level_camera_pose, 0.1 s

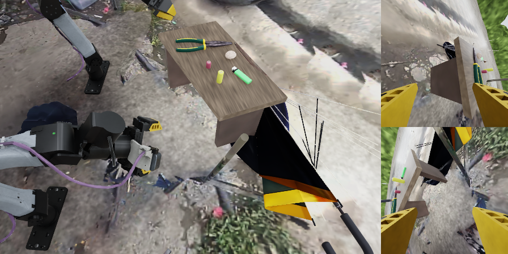R -124 605 317, 69 64 33, -23 63 -74, 93. L -99 591 881, 77 56 -30, 21 -67 -71, 93. Camera 843, -4 85 53, 100 4 0
R469651329569564533477563426093 L475648470577556470521433429093

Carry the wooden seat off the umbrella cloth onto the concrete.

R477650339576550541479579442093 L481647470582542461514419442093
